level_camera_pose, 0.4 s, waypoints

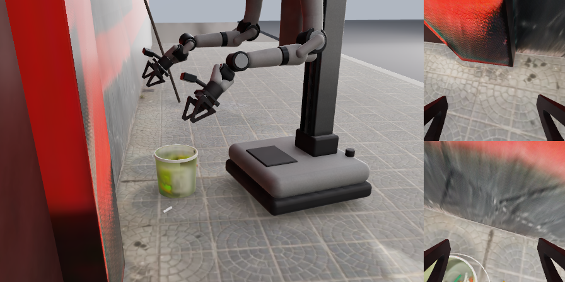R -283 365 1774, -74 66 -13, -34 -21 92, 89. L -70 375 1241, -64 67 -38, -34 21 92, 89. Base. Camera 876, 0 34 94, 100 0 0
R429591693426566487466479592089 L482594560436567462466521592089 B500500500

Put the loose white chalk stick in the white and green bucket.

R429591693426566487466479592090 B518506509
